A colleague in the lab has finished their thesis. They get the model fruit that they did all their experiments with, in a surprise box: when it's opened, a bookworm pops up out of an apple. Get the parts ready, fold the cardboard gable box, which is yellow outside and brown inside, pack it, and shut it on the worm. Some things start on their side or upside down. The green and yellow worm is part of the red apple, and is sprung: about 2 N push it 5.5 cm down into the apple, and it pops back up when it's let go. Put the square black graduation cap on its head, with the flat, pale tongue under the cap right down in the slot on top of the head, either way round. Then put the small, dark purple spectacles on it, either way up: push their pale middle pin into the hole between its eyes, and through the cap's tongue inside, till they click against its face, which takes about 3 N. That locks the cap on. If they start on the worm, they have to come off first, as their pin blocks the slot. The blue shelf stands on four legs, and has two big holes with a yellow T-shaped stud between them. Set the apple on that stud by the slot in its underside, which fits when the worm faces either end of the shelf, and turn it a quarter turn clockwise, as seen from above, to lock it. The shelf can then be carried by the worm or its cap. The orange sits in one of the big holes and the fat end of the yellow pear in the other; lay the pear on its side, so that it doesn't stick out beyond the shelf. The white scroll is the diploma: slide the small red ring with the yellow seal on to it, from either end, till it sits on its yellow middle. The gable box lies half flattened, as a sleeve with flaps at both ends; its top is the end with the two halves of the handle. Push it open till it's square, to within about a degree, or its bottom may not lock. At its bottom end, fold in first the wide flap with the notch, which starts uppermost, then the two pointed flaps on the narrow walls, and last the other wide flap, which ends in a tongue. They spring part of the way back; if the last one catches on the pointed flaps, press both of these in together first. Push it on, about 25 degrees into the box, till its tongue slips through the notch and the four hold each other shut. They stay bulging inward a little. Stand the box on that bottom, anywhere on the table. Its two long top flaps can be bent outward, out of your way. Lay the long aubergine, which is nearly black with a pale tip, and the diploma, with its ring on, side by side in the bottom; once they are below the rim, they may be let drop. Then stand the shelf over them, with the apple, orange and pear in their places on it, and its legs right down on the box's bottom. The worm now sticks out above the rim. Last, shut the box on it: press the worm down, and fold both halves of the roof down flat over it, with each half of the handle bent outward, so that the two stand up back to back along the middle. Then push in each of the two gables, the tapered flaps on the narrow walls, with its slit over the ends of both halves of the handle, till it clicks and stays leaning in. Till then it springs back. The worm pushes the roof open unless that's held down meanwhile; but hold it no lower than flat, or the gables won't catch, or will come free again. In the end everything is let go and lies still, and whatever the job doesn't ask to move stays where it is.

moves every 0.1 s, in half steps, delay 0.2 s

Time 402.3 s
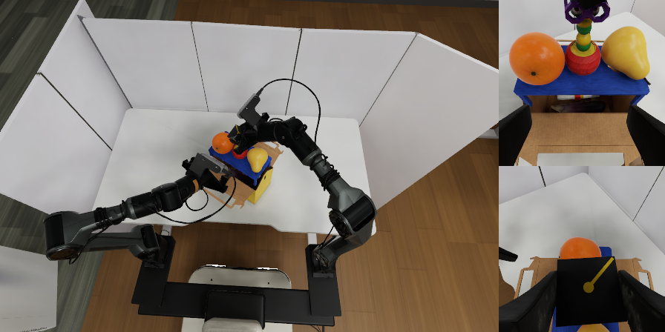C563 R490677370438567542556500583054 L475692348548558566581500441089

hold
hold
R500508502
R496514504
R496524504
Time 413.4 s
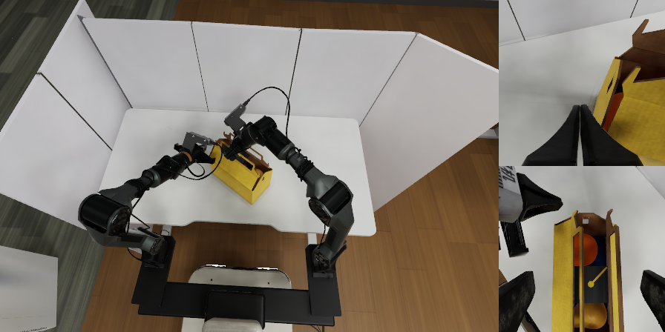C563 R488696372462587533564499576099 L456718386536559572591494460000

R506508500 L492506506486502457500
R506506500 L490506510482502451500
R504504500 L490506510472506449500
L492500510466510450500
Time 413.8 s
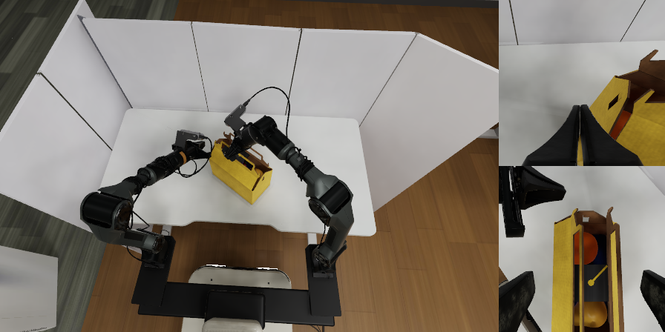C563 R489697372463587532564499576099 L455719388548552570587470462000

L494496510466510458500
L494496506471512469500
L494496502483508483500
L494496498492504494500
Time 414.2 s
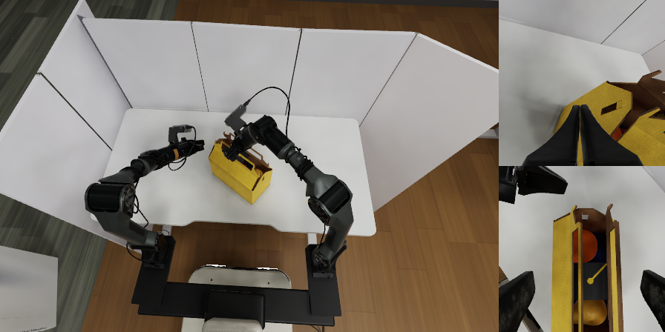C563 R489697372464588532565499576099 L455719390564550559575442468000

L494496498
L494496500
L494494502
L494494502
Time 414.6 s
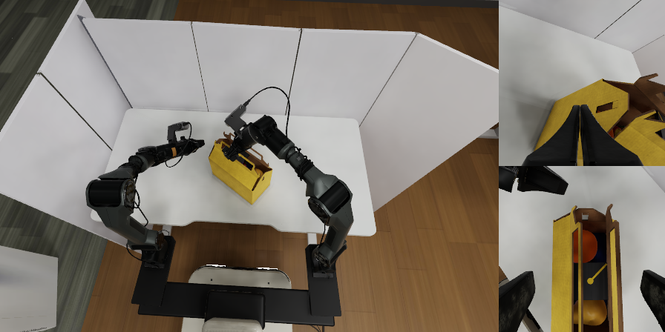C563 R489697372464588532565499576099 L455720390567550555572437470000

L494496502
L494496502
L496496502
L498496500
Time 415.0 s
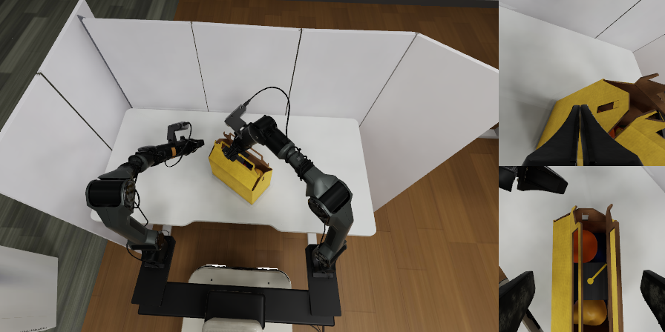C563 R489697372464588532565499576099 L454720390567550555572438469000

hold
hold
hold
hold
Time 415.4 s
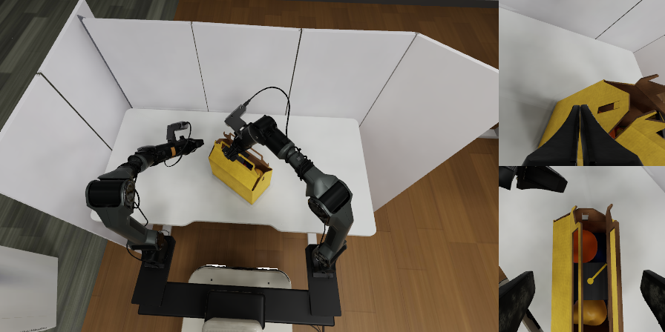C563 R489697372464588532565499576099 L454719390566550555572439469000

hold
R504520500496500498500
R508540498494500494500
R506560498494500492500
R502572500494500494500
R498574504496500496500
R498574506498500496500
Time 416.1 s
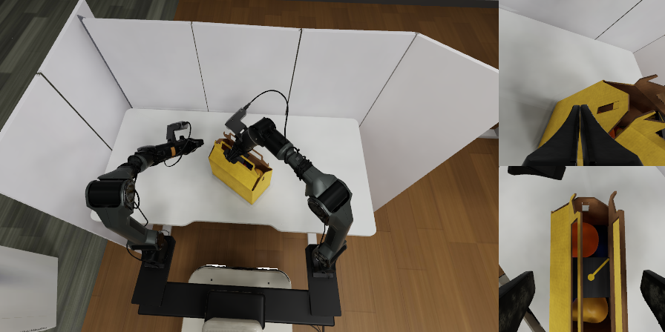C563 R490704371467590528564500576099 L454719390566550556572439469000

R498556506500500498490
R498542506502500500490
R498530504502500502477
R498526504502500502482
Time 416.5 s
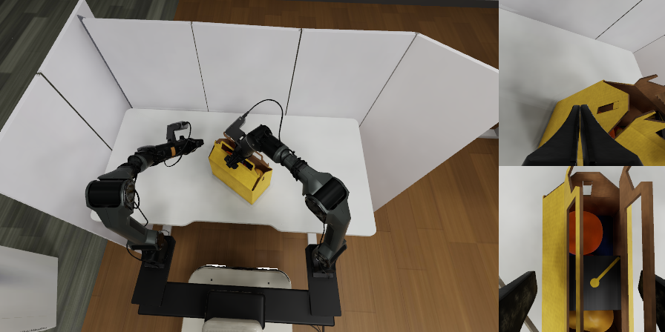C563 R490714371469591526564500577090 L454719390566550556572439469000

R498526504502500502462
R500528504502500500470
R500530502500500500469
R500532502500500500483
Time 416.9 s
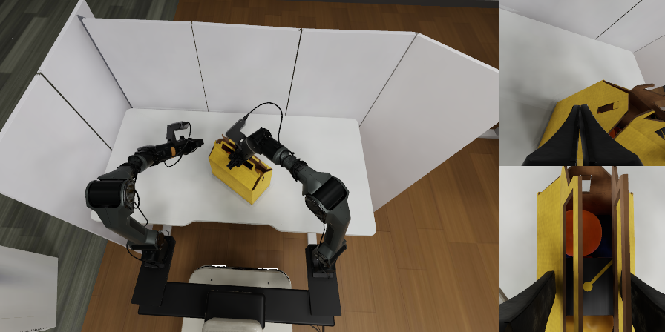C563 R490717372468591528564499577045 L454719390566550556572439469000

R498534500500500500484
R498534500500500500491
R500536500498500500493
R500534500
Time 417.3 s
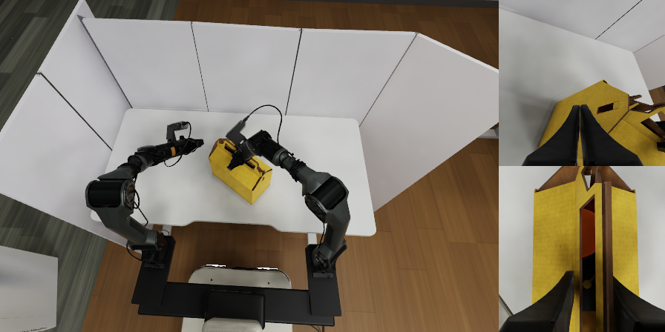C563 R490720372468590528564499577021 L454719390566550556572439469000

R500532498
R500526498
R502524496498500498488
R502522496496500498488
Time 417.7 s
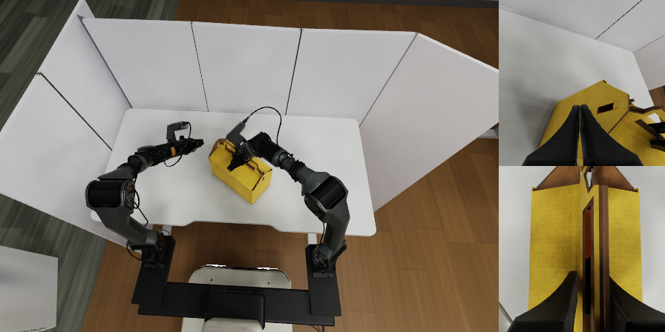C563 R490721372467590529564499577019 L454719390566550556572439469000

R504520496496500498495
R502506500
hold
hold
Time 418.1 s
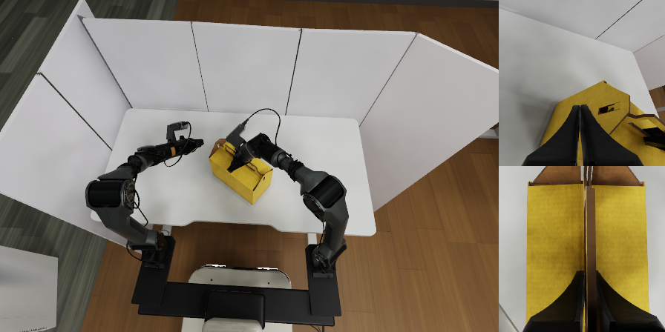C563 R490724372468591527564499577006 L454719390566550556572439469000

hold
R502502498500502500507
hold
hold
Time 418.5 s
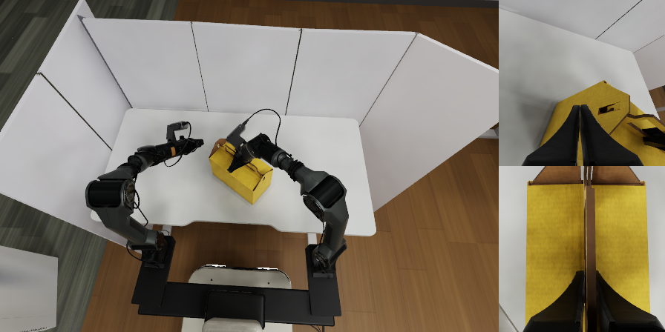C563 R490724372468591527564499577006 L454719390566550556572439469000

hold
hold
R500496498 L522504495
R500494498 L544508492
R502496500 L551508486
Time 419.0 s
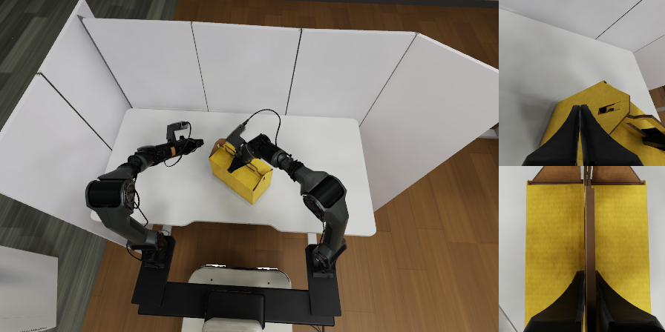C563 R490725372468591527564499577006 L454719390566550556573439469000

R502496500 L551506482
R502496500 L539504480
R500496498 L533504480
R500496498 L527504481
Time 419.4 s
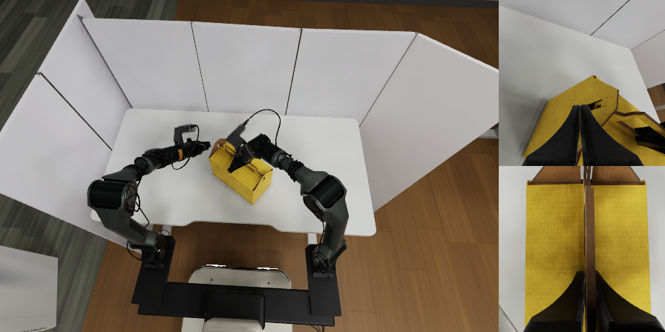C563 R490725372468591527564499577006 L462720387567550555572439468000

R502496500 L527504481500498498500
R502496500 L527504481
R500496500 L527504481
R500496500 L523506483
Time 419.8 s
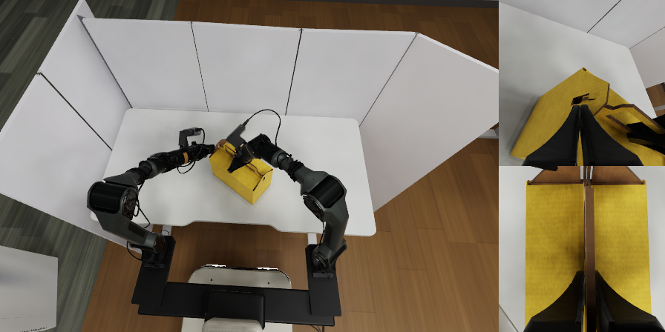C563 R490725372468591527565500576006 L466720384566549556573439468000

R498494502 L516504489
R498494502 L508504494
R498494502 L506502496
R498496502 L490502506
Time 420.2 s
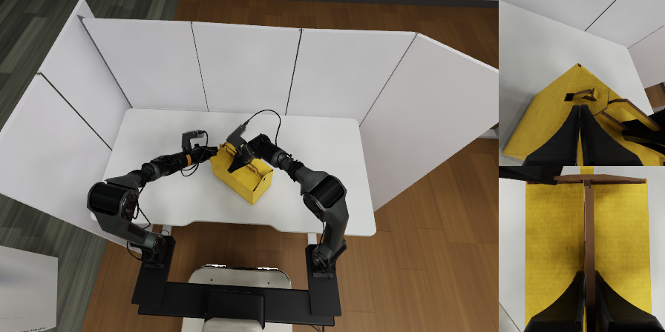C563 R490725371469591527565500576006 L468721383567549556572439468000

R498496502 L477502519
R498496502 L467500528
R498496502 L464498534
R498496502 L466496536
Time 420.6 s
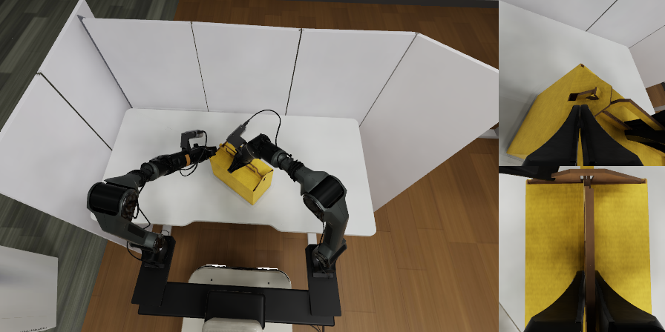C563 R490725371469591527565500576006 L465721384566550556573439468000

R498496502 L466496536
R498496502 L477498525
R498496502 L491500514
R498496502 L500500506
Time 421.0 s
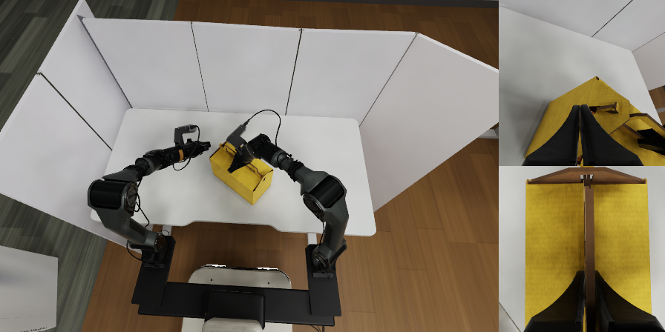C563 R490725371469591527565500576006 L460720389566550556573439469000

L502500506
L502500506
L502500506
L500500504
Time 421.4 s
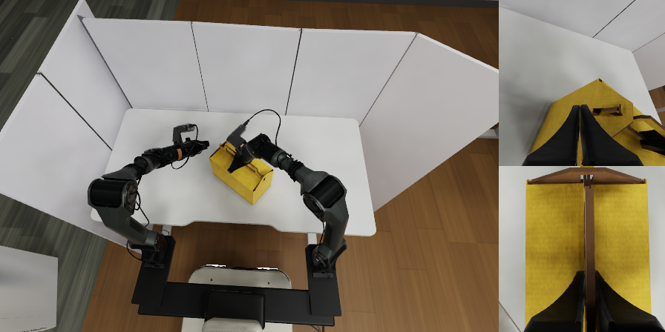C563 R490725371469591527565500576006 L460720389566550556572439468000

hold
hold
hold
hold
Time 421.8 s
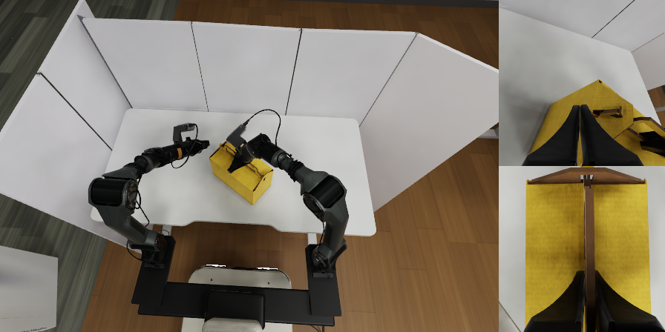C563 R490725371469591527565500576006 L460720390567549556572438468000

L515500487
L529500475
L537500468
L534502466
L529502473
L523504475
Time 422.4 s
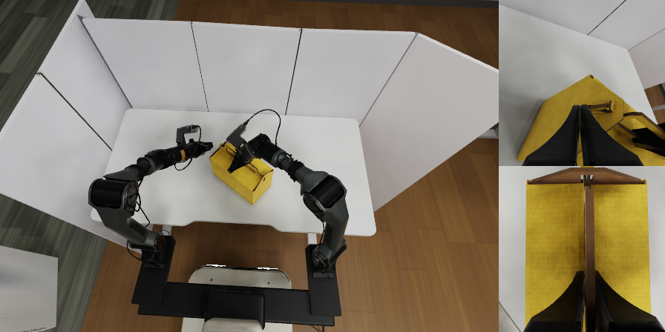C563 R490725371469591527565500576006 L465720386568549555571438468000

L519504477
L519506477
L511504483
L503504488
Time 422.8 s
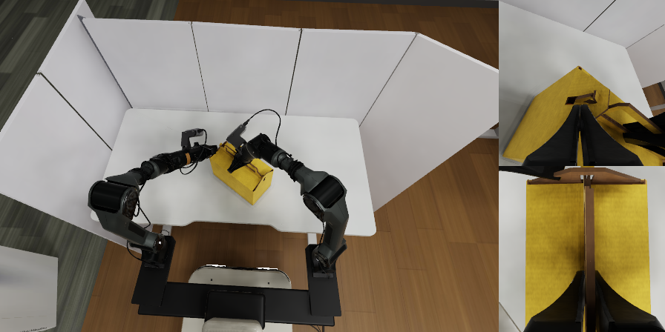C563 R490724371469591527565500576006 L469720383568549555571438468000

L500502492
L500504492
L500504492
L500504492
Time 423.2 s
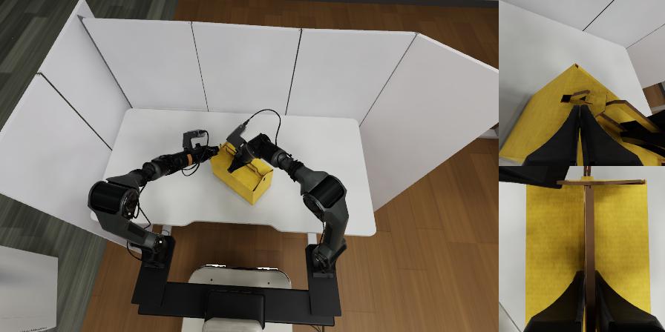C563 R490724371469591527565500576006 L469720383567549556572438468000

L500504492
L498502496
L500502496
hold
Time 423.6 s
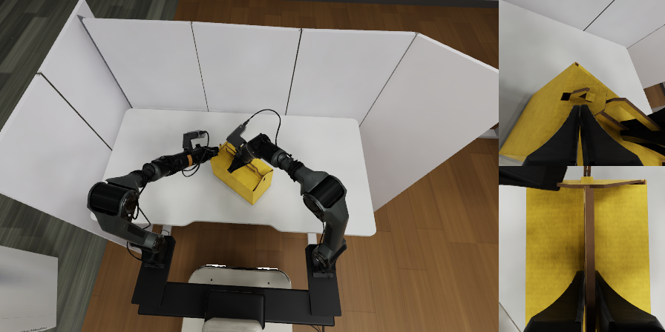C563 R490724371469591527565500576006 L469721382566549556572438469000

hold
hold
hold
L486494499
